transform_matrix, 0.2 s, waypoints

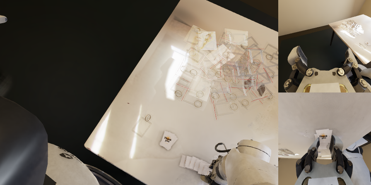R 352 -297 18, -5 15 -99, -98 -20 1, 33. L 354 458 309, 90 -34 -28, -35 -94 2, 126. Camera 115 -188 962, 33 23 -92, 57 -82 0
right matrix: 0.197 -0.979 -0.046 0.352 -0.968 -0.201 0.151 -0.297 -0.157 0.015 -0.987 0.018; gripper: 0.033
left matrix: 0.267 -0.348 0.899 0.354 -0.076 -0.937 -0.340 0.458 0.961 0.022 -0.277 0.309; gripper: 0.126

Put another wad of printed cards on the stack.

right matrix: 0.225 -0.973 -0.054 0.350 -0.962 -0.231 0.149 -0.283 -0.157 0.018 -0.987 0.031; gripper: 0.020
